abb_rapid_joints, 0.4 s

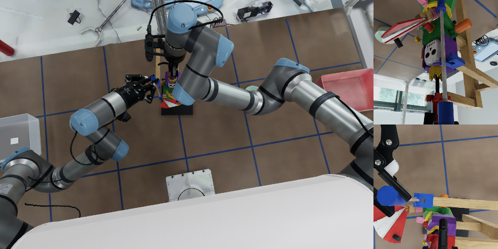R joints 55 -15 95 -132 130 -32, 534 -12 516, 2 16 -99, 99 -14 0, 31. L joints -48 -126 -125 -119 -105 153, 492 62 536, 52 -70 -49, 81 59 1, 19. Camera 155 -8 1347, 18 -3 -98, -18 -98 -1
T_ROB_R: MoveAbsJ [55.1,-14.9,94.9,-131.6,129.8,-32.1], vmax, fine, tool0;
T_ROB_R: g_MoveTo 30.8;
T_ROB_L: MoveAbsJ [-47.6,-125.8,-124.8,-119.3,-104.6,152.9], vmax, fine, tool0;
T_ROB_L: g_MoveTo 18.5;

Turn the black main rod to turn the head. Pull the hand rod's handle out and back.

T_ROB_R: MoveAbsJ [55.6,-14.3,94.9,-132.1,130.0,-32.4], vmax, fine, tool0;
T_ROB_L: g_MoveTo 0.0;
